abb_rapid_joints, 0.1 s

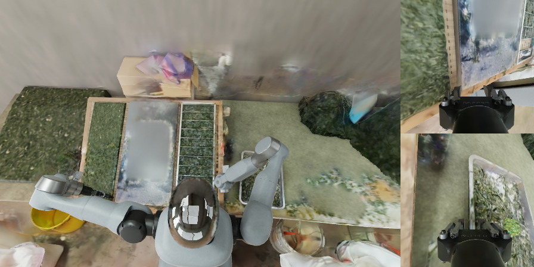R joints 28 72 -121 112 145 21 70, 396 -280 36, 40 -50 -77, -9 -86 50, 30. L joints 106 15 5 -66 -91 10 75, 205 535 96, 1 -66 -75, -21 -74 64, 53. Camera -128 -16 1388, 54 2 -84, 5 -100 1
T_ROB_R: MoveAbsJ [28.4,72.1,-121.4,112.1,144.8,21.4,70.3], vmax, fine, tool0;
T_ROB_R: g_MoveTo 30.0;
T_ROB_L: MoveAbsJ [106.1,14.8,5.0,-66.3,-90.7,10.0,74.6], vmax, fine, tool0;
T_ROB_L: g_MoveTo 53.1;

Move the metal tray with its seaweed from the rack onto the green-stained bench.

T_ROB_R: MoveAbsJ [28.5,71.9,-121.4,112.1,144.7,21.3,70.1], vmax, fine, tool0;
T_ROB_R: g_MoveTo 0.0;
T_ROB_L: g_MoveTo 53.9;
